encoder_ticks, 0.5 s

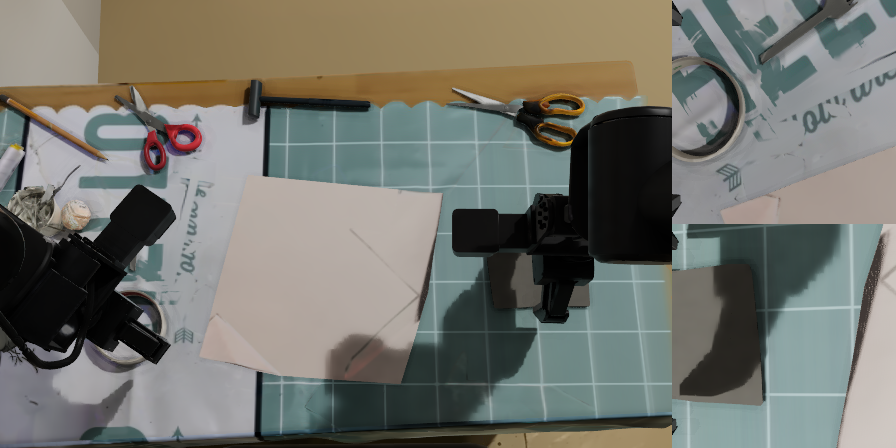R joints 68 -144 -34 -116 -67 42 10, 349 -223 11, 0 0 -100, 100 -4 0, 107. L joints 85 112 62 -120 118 59 39, 282 272 39, 0 0 -100, -57 -82 0, 107. Camera 160 9 872, 27 2 -96, -1 -100 -2
2820,411,1663,724,1281,2523,2167,107,3019,3325,2757,680,3393,2725,2492,107

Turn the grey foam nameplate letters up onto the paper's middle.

2850,402,1663,745,1290,2510,2157,107,3019,3325,2757,680,3393,2725,2492,107
